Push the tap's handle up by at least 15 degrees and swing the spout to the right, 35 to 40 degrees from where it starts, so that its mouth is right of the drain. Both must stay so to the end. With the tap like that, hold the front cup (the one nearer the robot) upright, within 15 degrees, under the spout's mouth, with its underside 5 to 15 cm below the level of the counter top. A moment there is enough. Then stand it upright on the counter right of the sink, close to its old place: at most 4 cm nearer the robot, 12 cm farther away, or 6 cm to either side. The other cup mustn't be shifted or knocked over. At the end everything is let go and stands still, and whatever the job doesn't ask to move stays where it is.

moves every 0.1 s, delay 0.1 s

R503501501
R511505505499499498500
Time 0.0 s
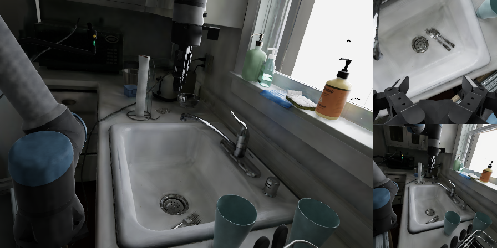C524 R502550407500600500489500401085

R523511511498498495500
R536518519497497491500
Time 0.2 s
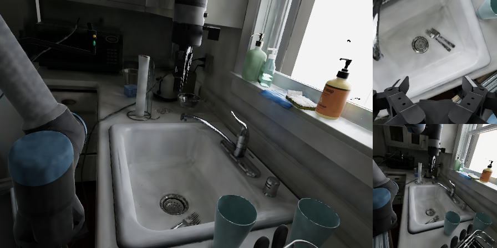C524 R503550408501600500489500401085

R548527528496495488500
R557535537496495485500
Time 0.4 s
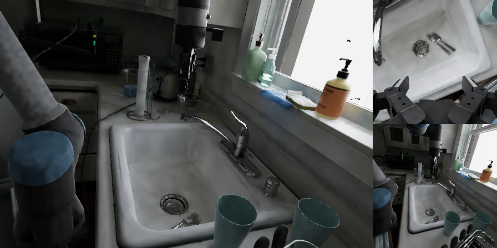C524 R507551410504600499490499401085

R562541547496494482500
R563546556496494480500
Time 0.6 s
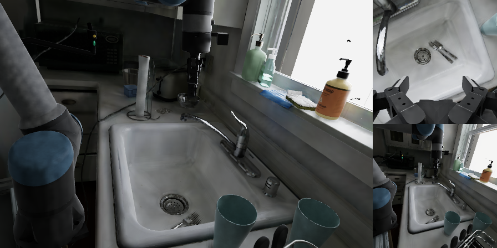C524 R514555414510599497492498400085

R559549563497494479500
R552551568498494478500
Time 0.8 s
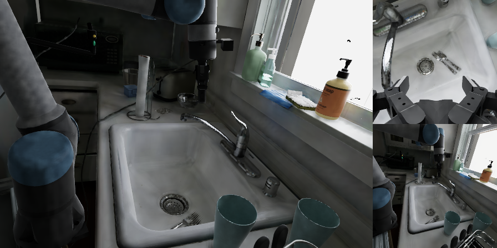C524 R522560420519598496494497400085

R543551571500494479500
R534549570501494479500
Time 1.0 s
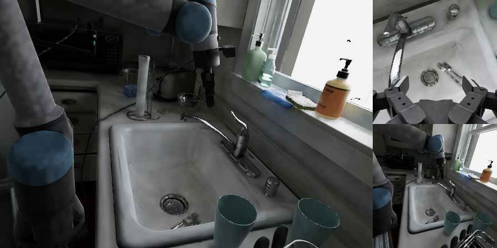C524 R529565428528596496497497400085

R524546566502495481500
R516541558502496483500
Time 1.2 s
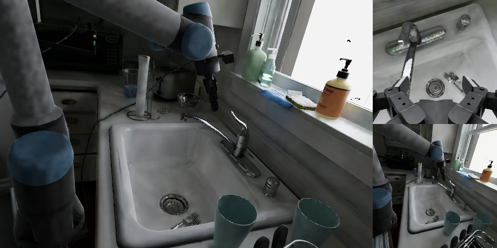C524 R534571437537593497499497400085

R508534548502497487500
R503526535502498490500
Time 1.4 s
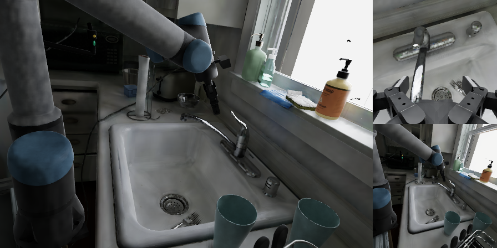C524 R536575444544590499501499400085

R500518522501498494500
R499512512501499497500
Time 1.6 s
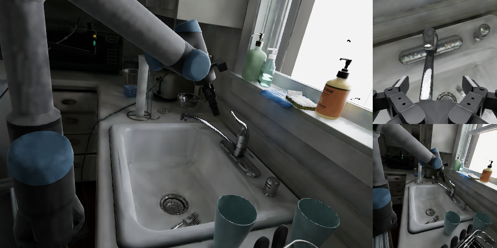C524 R537579450549587501502500400085

R498508505
R498506502
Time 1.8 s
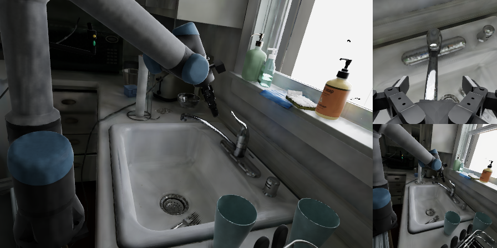C524 R537579451550587501502500400085

R497506500
R497505500
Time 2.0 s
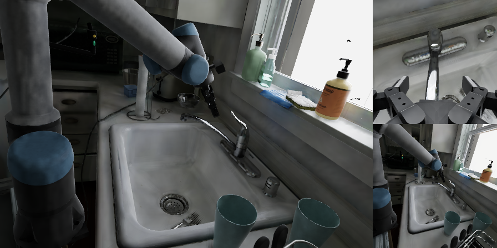C524 R538580451550586502502501400085

R497505500
R498503500
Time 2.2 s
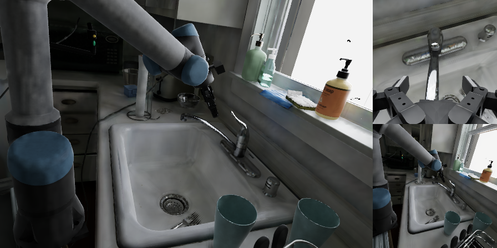C524 R537580451550587502502501400085

R499502500
hold
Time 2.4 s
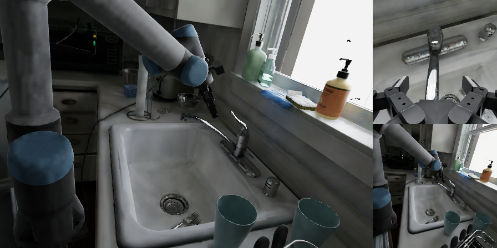C524 R537581451550587501502500400085

hold
hold
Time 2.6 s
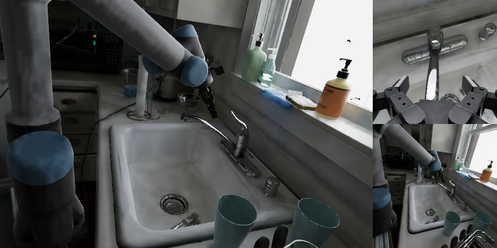C524 R537581451550587501502500400085

hold
R506500500500500500460
R512501500500500500460
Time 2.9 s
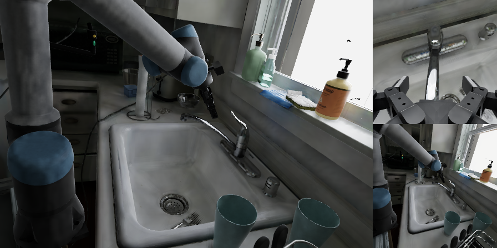C524 R537581451550587501502500400085

R518502500500500500460
R520502500
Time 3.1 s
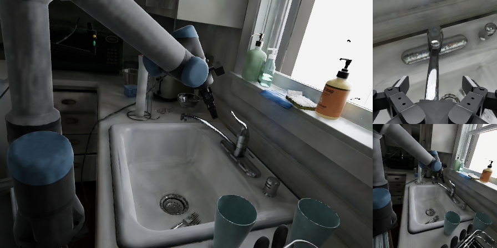C524 R538582451549587501502500400070

R523502500500500499460
R524502500500500499460
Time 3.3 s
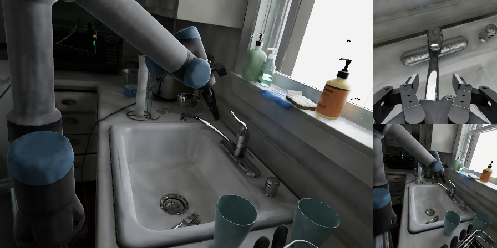C524 R540582451549587501502500400050

R526501500500500499460
R524501501500500500460
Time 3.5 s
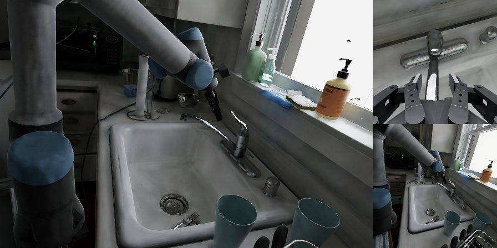C524 R542583451550587501502500400038

R525499501501500500469
R526497501501500500484
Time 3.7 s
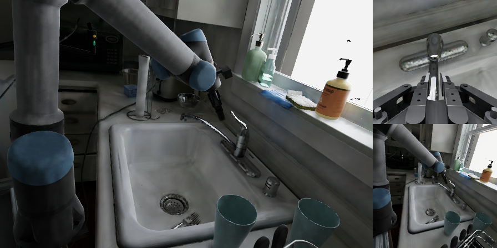C524 R545583451550587501502499400011

R527496501501500500494
R525495500501500499495
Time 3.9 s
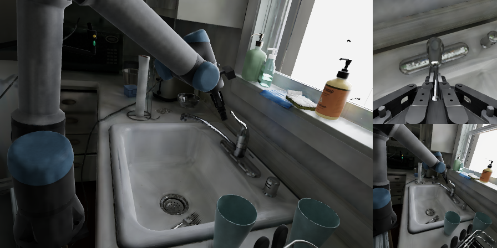C524 R548583452549587501502500400002

R525493500
R525492500
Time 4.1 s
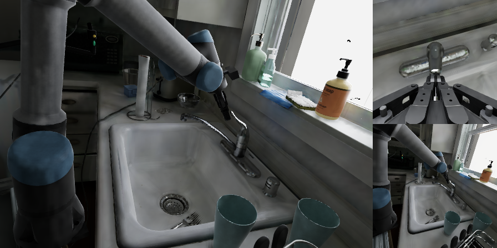C524 R550583452549587501502500400001

R525491500
R524491500
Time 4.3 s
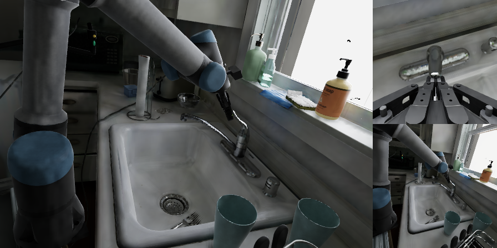C524 R553582452550587501502500400001

R523490500
R523490500
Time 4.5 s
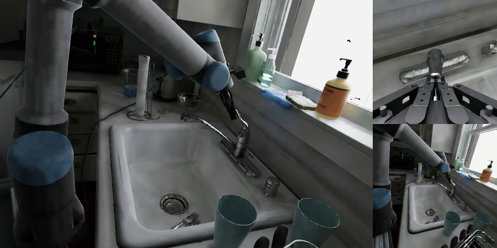C524 R555582452550587501502500400001

R521491500
R519492500
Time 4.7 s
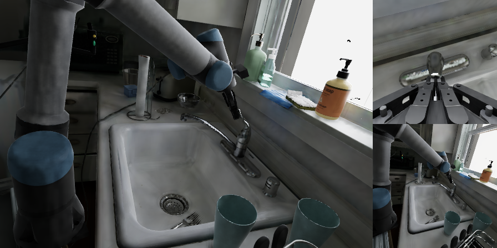C524 R558581452550587501502500400001

R515493500
R512494500
